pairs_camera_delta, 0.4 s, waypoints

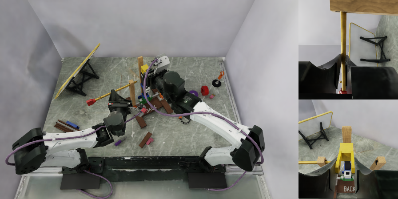R -2 -120 798, -49 -71 52, 87 -41 26, 30. L -159 -29 830, 1 -86 52, 0 52 86, 10. Camera 963, 1 -51 -86

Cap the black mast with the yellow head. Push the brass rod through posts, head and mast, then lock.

R: position x=+0 y=+0 z=+0 grip=-30 | L: position x=+11 y=-6 z=+2 rotation rx=+0.1 ry=+0.1 rz=+0.4 grip=-10
